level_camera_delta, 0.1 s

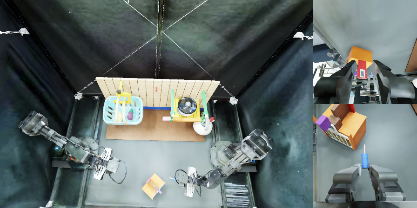R 157 1143 61, -62 77 15, 23 0 97, 13. L -200 1025 118, 48 87 -12, 27 -1 96, 27. Camera 1228, 2 90 44, 100 -2 0

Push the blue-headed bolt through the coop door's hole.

R495499480500508500487 L500500500500500500501
